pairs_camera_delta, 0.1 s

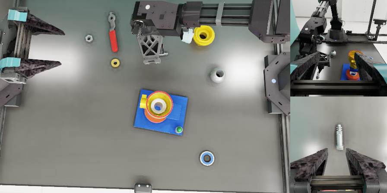R 31 -154 797, 20 18 96, 1 98 -19, 32. L -182 -101 531, 100 4 -1, -4 98 -21, 62. Camera 811, 1 -18 -98

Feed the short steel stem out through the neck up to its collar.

R: position x=-2 y=+3 z=+5 rotation rx=+0.0 ry=+0.0 rz=-0.5 grip=-1 | L: rotation rx=+0.0 ry=+0.1 rz=+0.0
